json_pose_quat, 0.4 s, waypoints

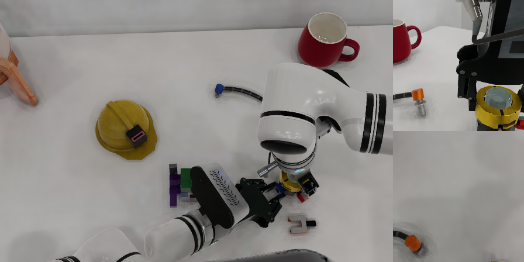R 328 -183 66, 11 -25 -96, -92 -40 0, 50. L 312 -146 26, 37 -78 -50, -90 -43 0, 18. Camera 98 21 775, 43 -5 -90, -12 -99 0
{"right": {"position": [0.328, -0.183, 0.066], "rotation": [0.075, 0.828, -0.543, 0.116], "gripper": 0.050}, "left": {"position": [0.312, -0.146, 0.026], "rotation": [0.267, 0.732, -0.464, 0.421], "gripper": 0.018}}

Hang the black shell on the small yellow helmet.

{"right": {"position": [0.328, -0.183, 0.058], "rotation": [0.076, 0.828, -0.543, 0.115], "gripper": 0.038}, "left": {"rotation": [0.268, 0.732, -0.464, 0.420], "gripper": 0.007}}
